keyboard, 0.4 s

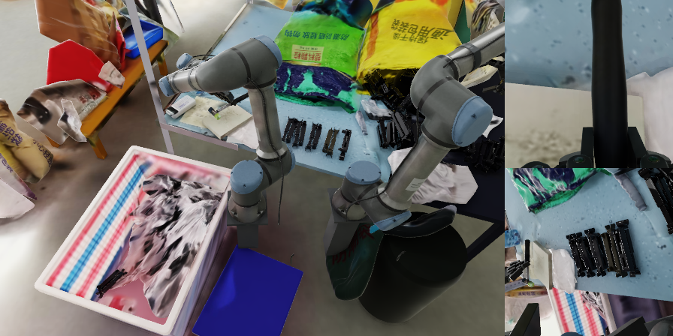R 774 755 980, -65 66 37, 52 74 -42, 88. L -92 1108 1263, 63 78 7, 61 -43 -66, 22. Camera 1968, 0 79 62, 100 0 0

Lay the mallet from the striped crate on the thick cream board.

L> a1 f9 s2 i1 q1 l1 x22
